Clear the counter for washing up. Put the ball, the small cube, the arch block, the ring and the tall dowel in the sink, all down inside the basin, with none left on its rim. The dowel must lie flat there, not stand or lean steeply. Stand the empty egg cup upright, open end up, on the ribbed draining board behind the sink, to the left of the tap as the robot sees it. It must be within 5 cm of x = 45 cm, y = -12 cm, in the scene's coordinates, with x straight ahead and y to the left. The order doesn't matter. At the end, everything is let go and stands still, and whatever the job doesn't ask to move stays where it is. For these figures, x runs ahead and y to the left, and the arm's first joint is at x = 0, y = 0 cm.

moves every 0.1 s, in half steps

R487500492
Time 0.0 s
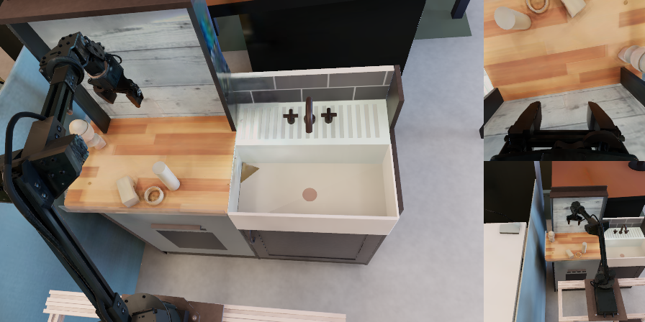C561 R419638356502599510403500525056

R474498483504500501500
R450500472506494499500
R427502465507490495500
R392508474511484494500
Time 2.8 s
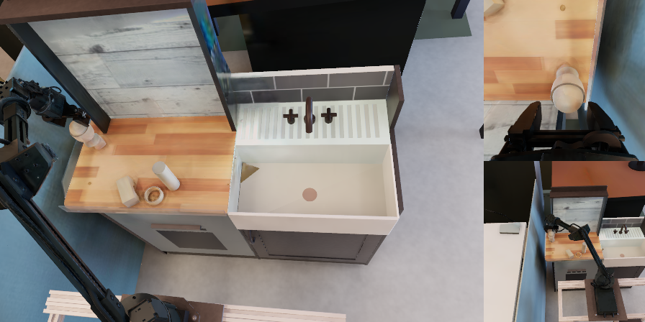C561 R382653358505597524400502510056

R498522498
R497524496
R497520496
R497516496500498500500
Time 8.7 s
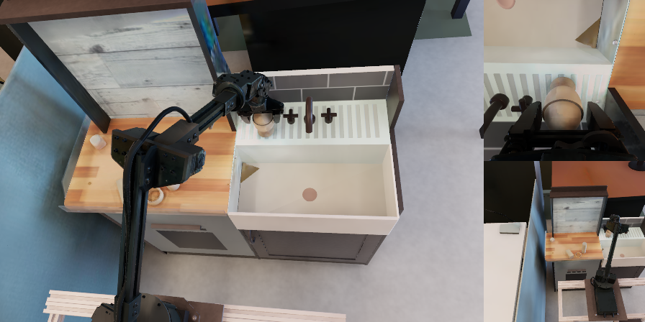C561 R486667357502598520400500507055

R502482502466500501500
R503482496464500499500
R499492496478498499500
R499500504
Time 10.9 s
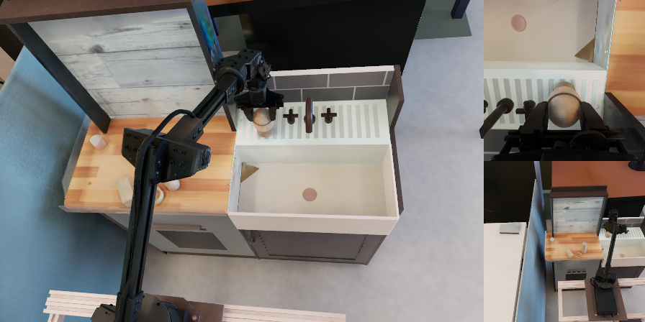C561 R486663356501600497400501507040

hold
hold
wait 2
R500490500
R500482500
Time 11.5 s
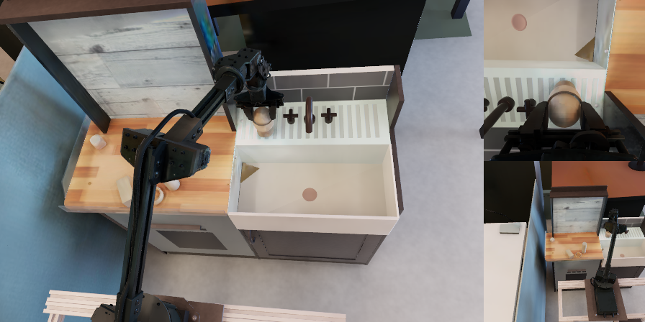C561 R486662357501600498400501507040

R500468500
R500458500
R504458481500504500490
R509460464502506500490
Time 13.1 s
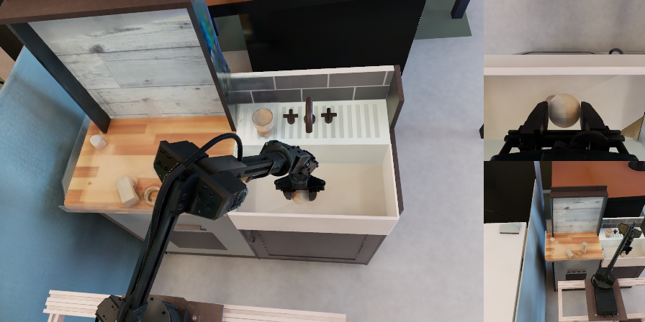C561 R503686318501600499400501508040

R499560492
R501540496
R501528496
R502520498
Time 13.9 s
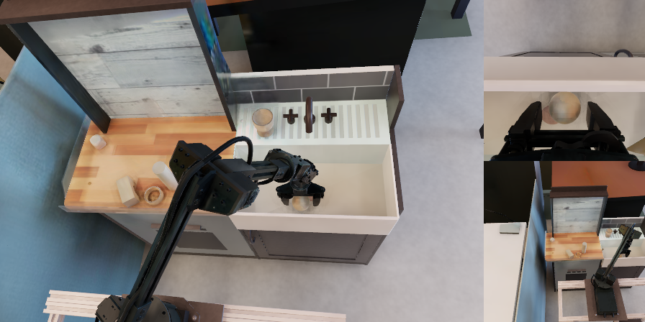C561 R503694318501600499400501508055

R501506496
R501506494
R499506496
hold
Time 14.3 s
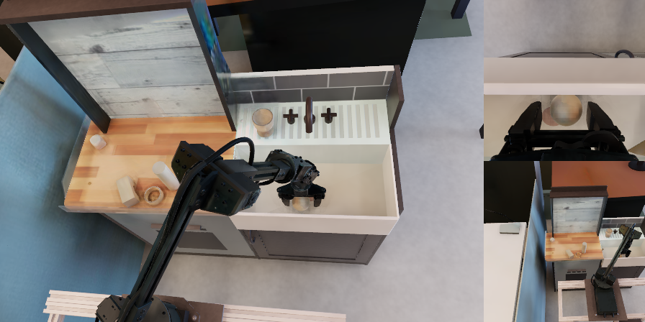C561 R503695318501600499400501508055

hold
hold
hold
R500482500
R500468498
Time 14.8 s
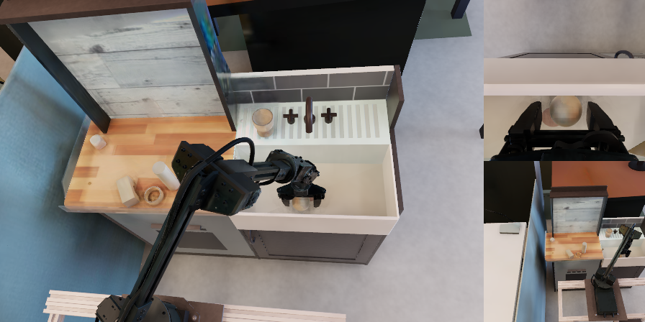C561 R503694317500600498400500508056

R500442500504500497500
R500422500507500493500
R477402507516498484500
R453392514525494478500
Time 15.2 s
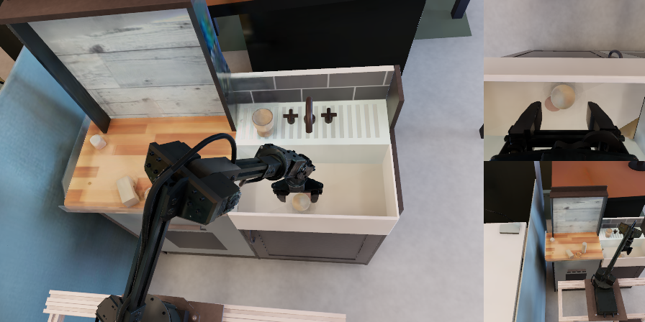C561 R501681316505600504400505507056

R425396514533492475500
R403402517539488473500
R386418511541486478500
R378426510546482482500
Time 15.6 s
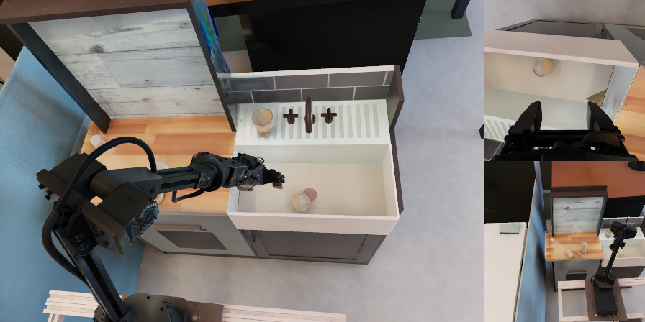C561 R483665318520593530402520504056

R374436509549484487500
R370442505550482493500
R366448506549478504500
R363450504550472510500
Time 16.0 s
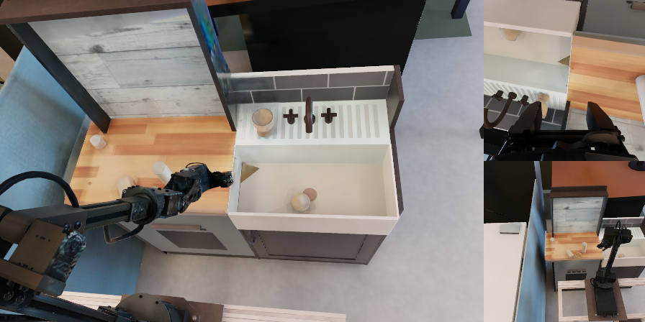C561 R463656319521580557402521506056

R365456504545472518500
R367462500538470525500
R391482496525472521500
R412500494514476516500
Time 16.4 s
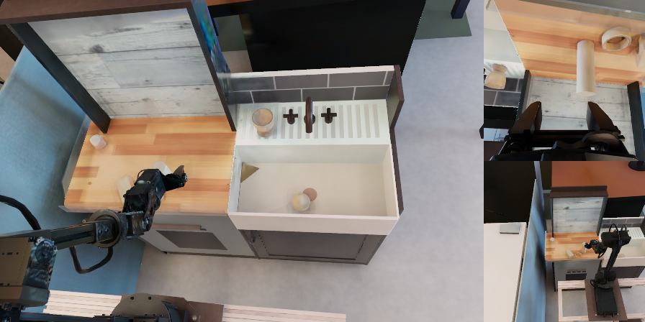C561 R441650320501562578400507496056

R447514499505486509500
R475522507501492504500
R491516505
R496508501
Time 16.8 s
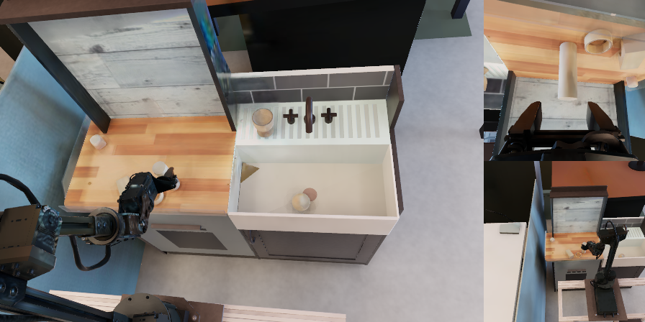C561 R435652321494560580401504490056

hold
hold
hold
hold
hold
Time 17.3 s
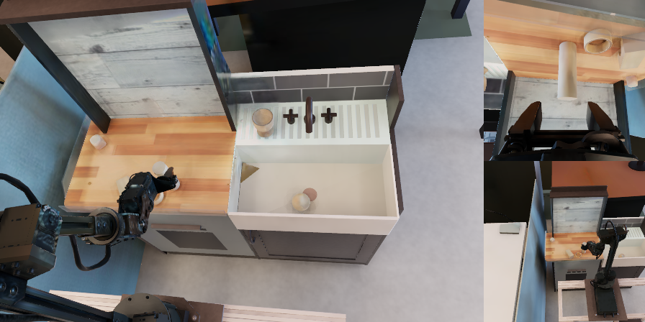C561 R435652321494560580401503490056

hold
hold
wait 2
R497516510
R497530521500502502500
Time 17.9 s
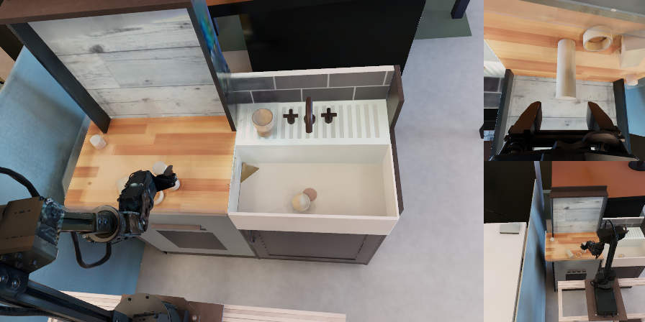C561 R434653323493558581401503489056

R495528511
R499528508
R500524514
R500528514
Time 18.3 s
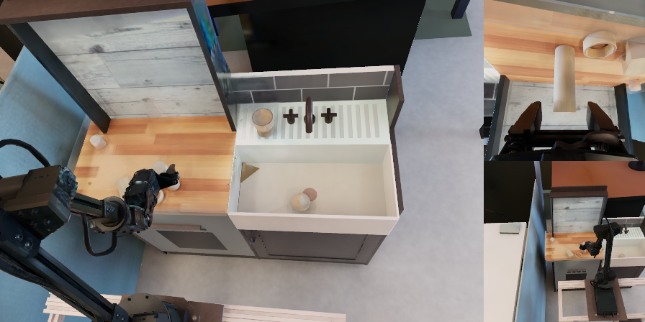C561 R433658326492559581401502489056

R499524510
R499518508
R501514506
R501514506
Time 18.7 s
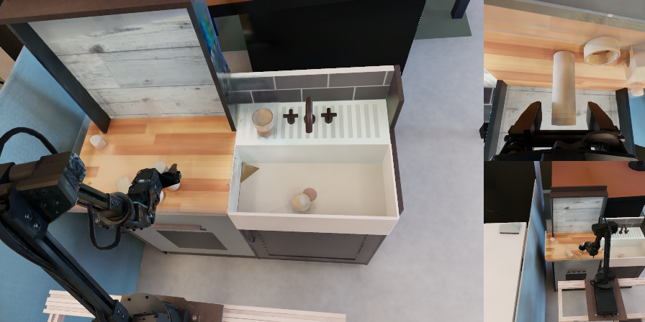C561 R433661328492559580401502489056

R501516506
R503516506
R503510504
R502504502498502500462
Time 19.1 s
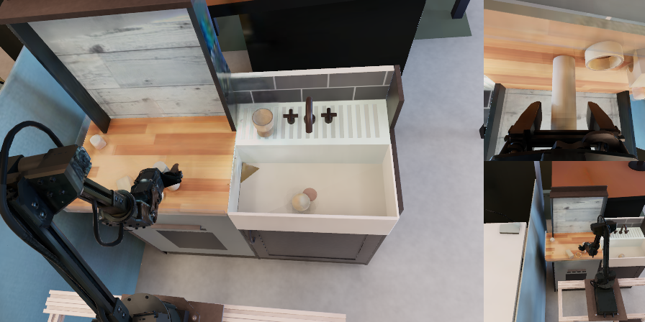C561 R433663329492559580401502489049

R502500500500500500462
R502502500500502500475
R502502500498502500490
R502500500498502500490
R502500500500500500490
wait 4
R500488498
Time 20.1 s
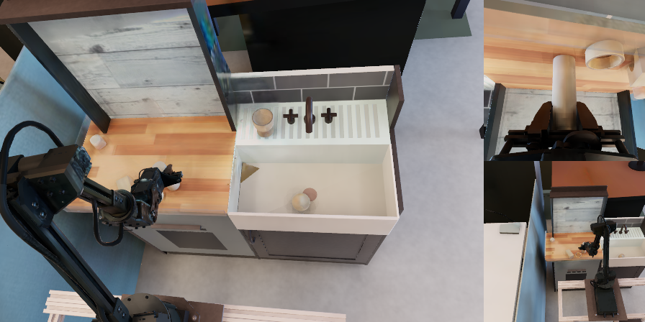C561 R433663329492559580401502489028

R499476496
R515466492495498491490
R527454490496494484490
R562460482492494471490
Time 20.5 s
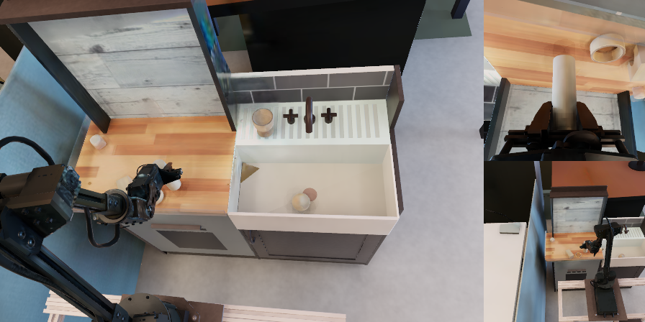C561 R436658327495564577401508486028

R591472474488492457490
R611490471481492452490
R618500474475492451490
R620508478470490456490
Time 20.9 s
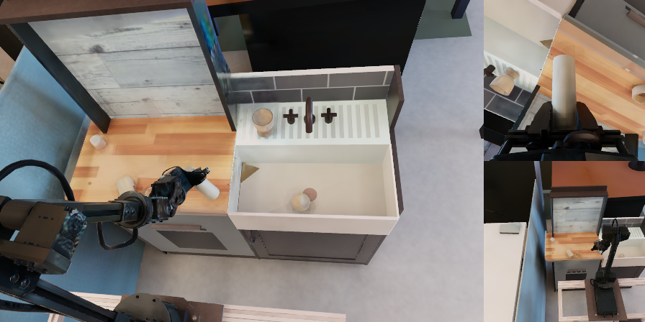C561 R455657322510576564412536470028

R619510484468488458490
R619514486464484460490
R615522487459484465490
R616528489455482468490
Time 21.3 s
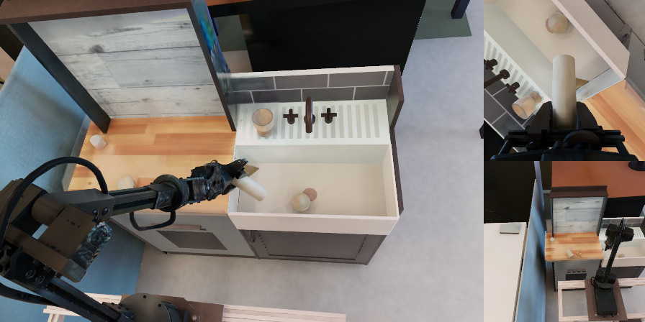C561 R476658321524585546431548447028

R614530491454480470490
R614536493452478472490
R614540495450480474490
R613550499448482477490
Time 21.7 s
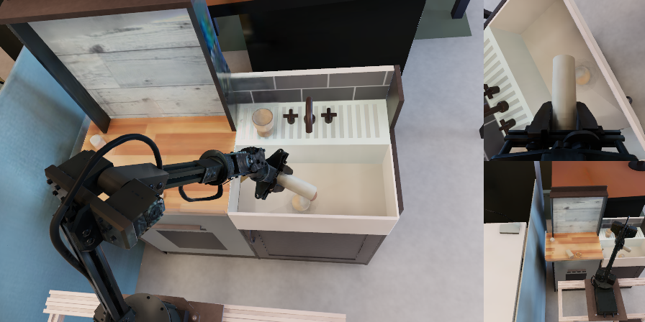C561 R495663322536590524448541425028

R613556503446480477490
R606574508447480479490
R600588511449482479490
R576606508453482484490
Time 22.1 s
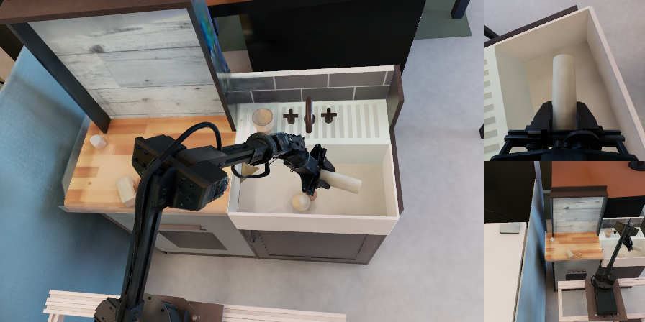C561 R518677326552585496467516407028

R553620505458482489490
R526604499471486494490
R507584495479490497490
R499554496488492500490
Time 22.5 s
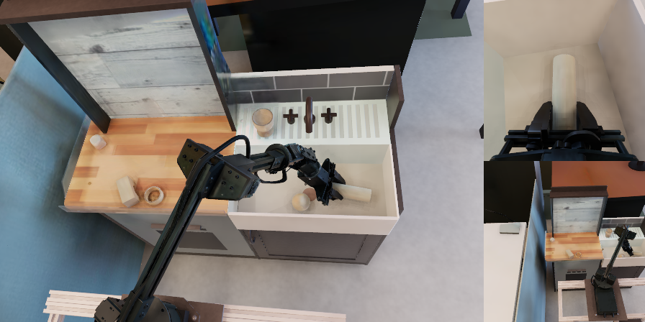C561 R523695326556582485474499403028

R500534502496492501490
R500520502
R502514500
R502508502498498500519
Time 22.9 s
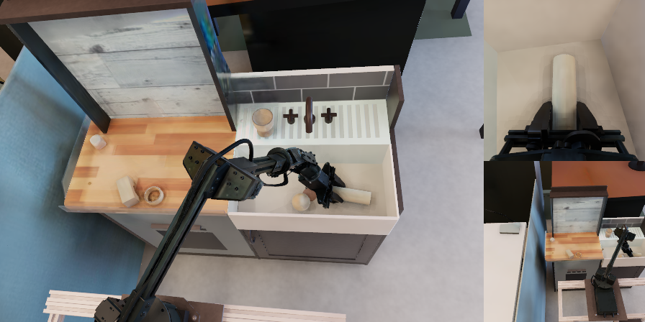C561 R524698326556581484475498403030

R500506500498498500519
R498504498500500500513
R498504498
R498504498
R498504498
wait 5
R500484500
R500464498500502500500
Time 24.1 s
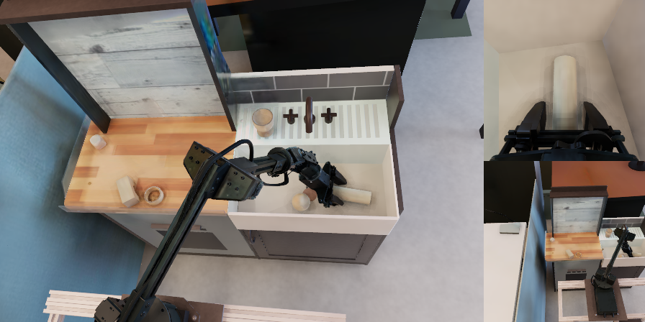C561 R524698326556581484476497403045

R496438499502506500500
R492416501506508499500
R463404509516512502500
R431406511523512505500
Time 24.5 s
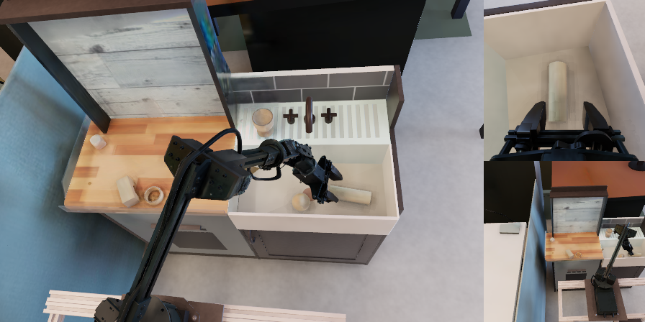C561 R519686325554583485471501404045

R400420519527510508511
R382430524530508512511
R370444527530510514506
R369450530530512514500
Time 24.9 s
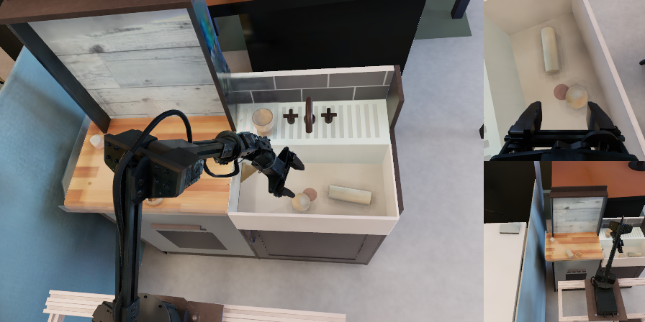C561 R497676327545589496461515409055

R365458532530514514500
R363464532528516514500
R361468535526516517500
R360470537527516519500
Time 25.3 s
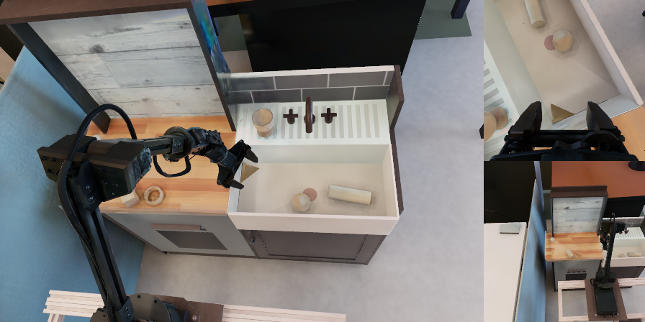C561 R472671332535594507446526420055

R360474537527520519500
R359476535525520519500
R359476535521520519500
R358478537519520522500
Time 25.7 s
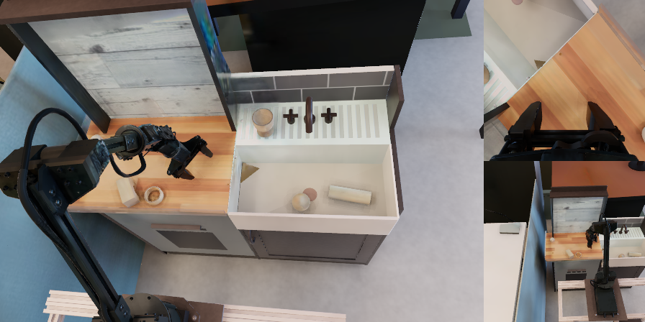C561 R450669336526596515431529434055

R358478541515520522500
R358480539513520522500
R360486539509522523500
R362490537505520522500
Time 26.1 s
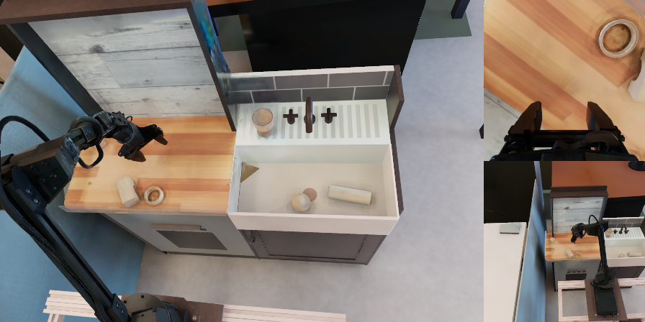C561 R425664345513596523416524451055

R362494539503520522500
R364496538501518522500
R366498540499516520500
R370500540497514521500
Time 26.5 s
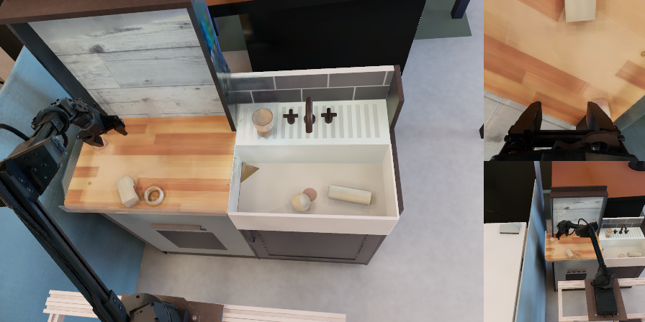C561 R397663355501597524406510466055

R393508532496510517500
R415512526496508513500
R451522515497504506500
R479528507501500504500
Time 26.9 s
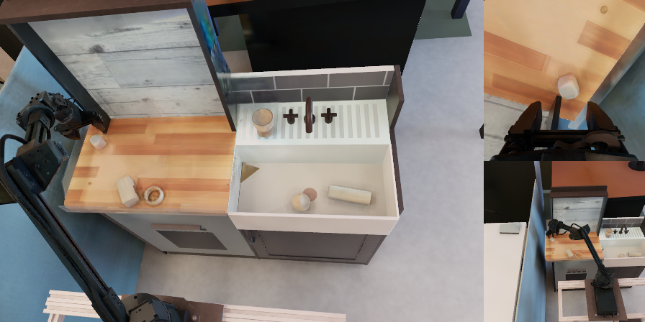C561 R383665360495597524405503470055

R494518499
hold
R496494501
R496494501
R496494501
R498496500
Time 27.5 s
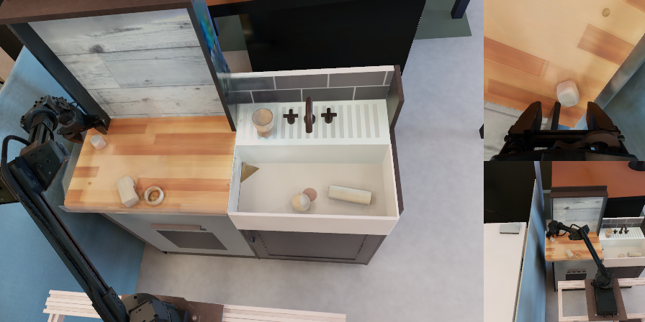C561 R383668360496597523405503470055

R498496500
hold
hold
R496510501
R494522501500502502500
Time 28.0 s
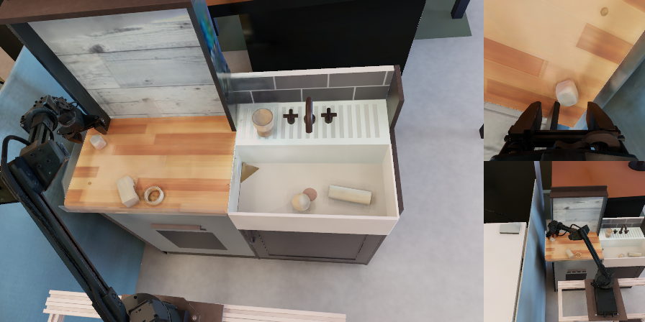C561 R383668360495597523405502470055

R496518501
R497522496
R496522499
R498524498
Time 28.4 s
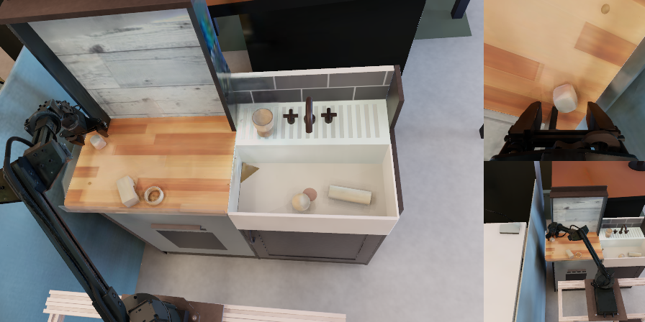C561 R382671360494597523404502471055

R498522498
R500520498
R498518500
R500518498
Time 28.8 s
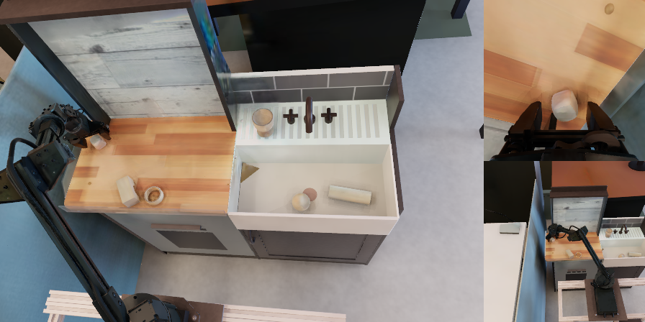C561 R382675360494597523404501471055

R500514498
R500508498500498500461
R500504498500498500461
R500504498500500500474
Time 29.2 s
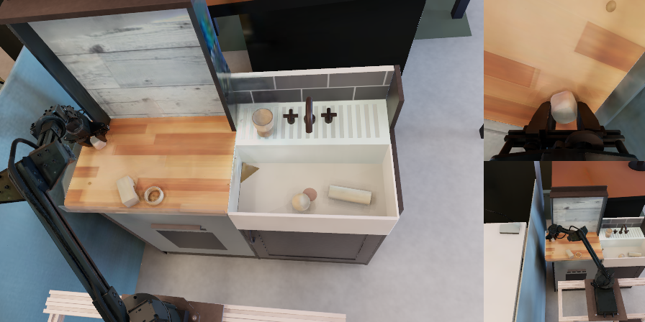C561 R382676360494597524404501471032

R500504498500500500486
R500504498500498500486
R500504498498500498486
hold
R499504496
R500502500
hold
R502486498
R501472496
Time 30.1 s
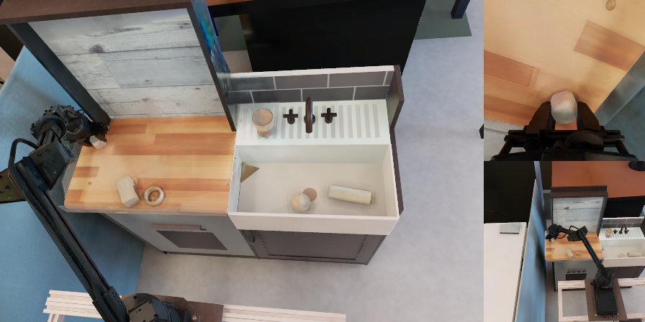C561 R382676361493597525404501471032

R520452499504506497490
R540442501507510495490
R568440493509516495490
R592446480511520494490
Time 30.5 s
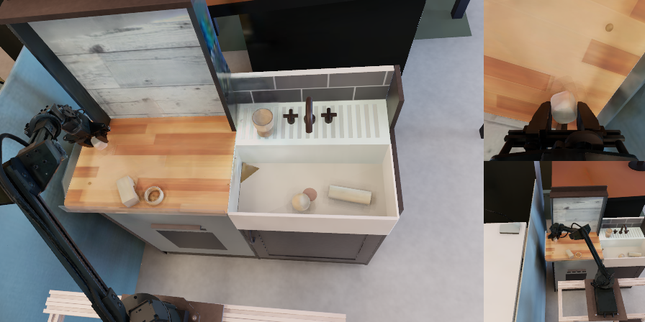C561 R389670355499597524403505478032

R617456470511524494490
R631462466511526494490
R634468464511528494490
R636474464511530494490
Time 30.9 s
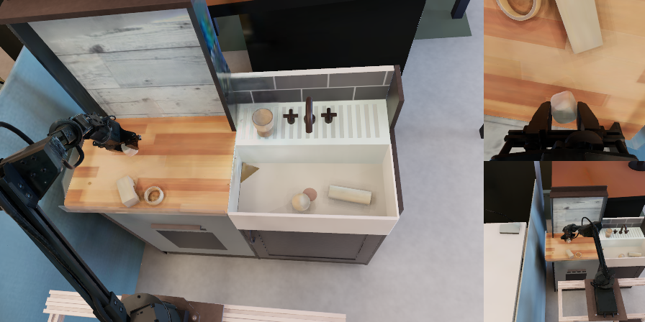C561 R409666347507596528401509493032

R636478462511530494490
R638482459509530495490
R638484457507530495490
R640486459507532495490
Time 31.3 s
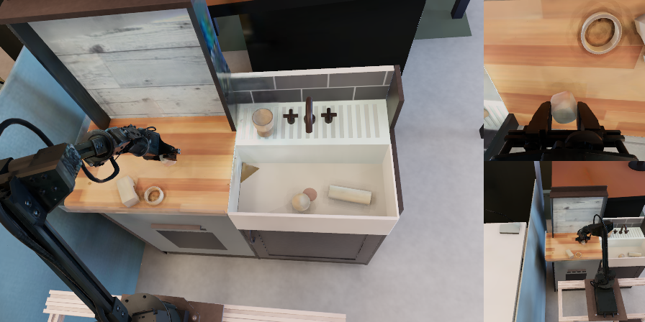C561 R436665337517594530402514514032

R640492457505532495490
R639496455505530495490
R641502451503530494490
R643504451501530494490
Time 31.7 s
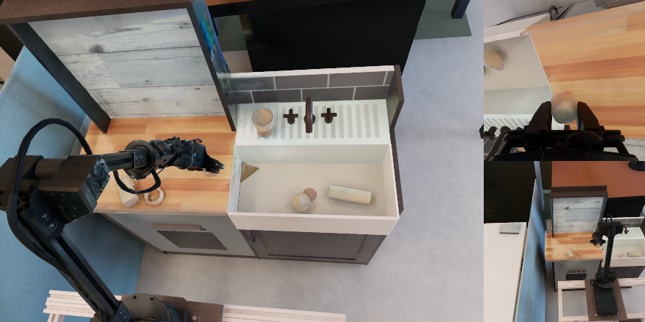C561 R457666329525592529406517529032

R638518449497528496490
R635530450496526499490
R601550458495520505490
R572566466495514511490
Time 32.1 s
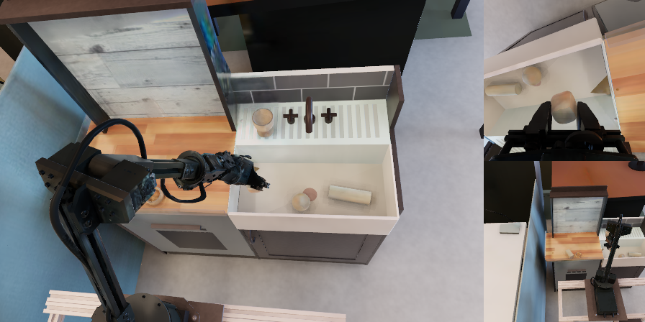C561 R481673320528593523412516544031

R540590481496504517490
R517614490497498523490
R507604489497498521490
R504580487496498515490
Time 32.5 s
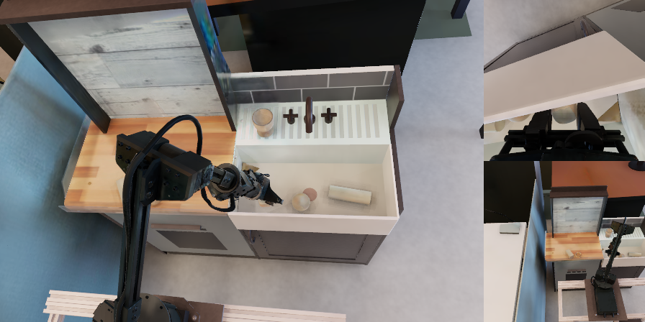C561 R483690319517596522410506543031

R507550493499498508490
R506534497501500504490
R506520499
R504512503502500502490
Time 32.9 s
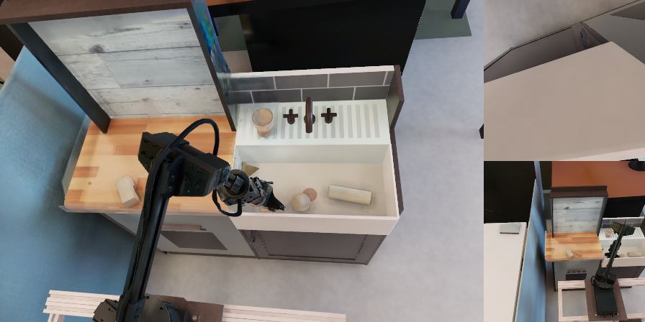C561 R483698318512597521409502541031

R504504503502502500514
R504502501502502500510
R504500499500500500507
R506498503
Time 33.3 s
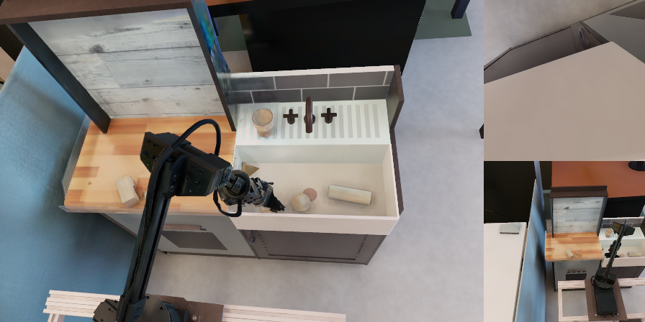C561 R483699318511597521409502541041

R506498503
R504498501
R504496501
R504498501
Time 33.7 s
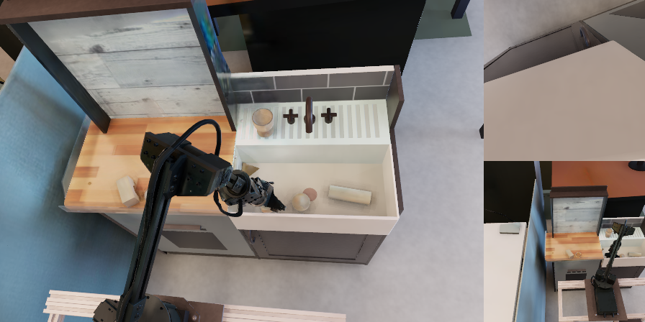C561 R483699318512597521409502541041

hold
hold
hold
hold
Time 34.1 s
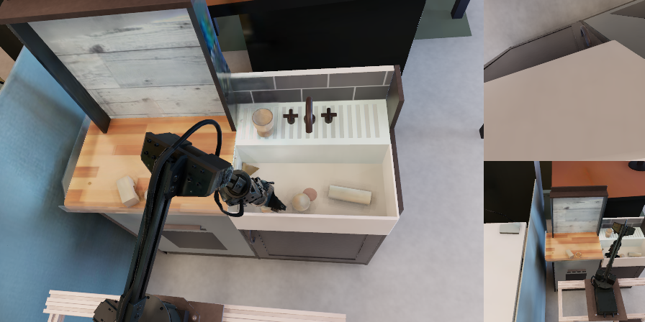C561 R483699318512597521409502541041

R498484502499498496500
R496470503499496494500
R495446505501502490500
R498426500500508488500
